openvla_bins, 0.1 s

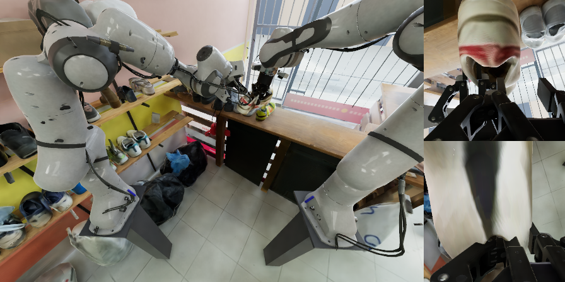R 259 -225 865, -12 72 68, 51 63 -58, 18. L 167 -279 824, 57 12 81, -56 -67 49, 44. Camera 716, -2 -72 -69

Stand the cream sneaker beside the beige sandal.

128 128 128 128 128 128 1 128 128 128 128 128 128 127
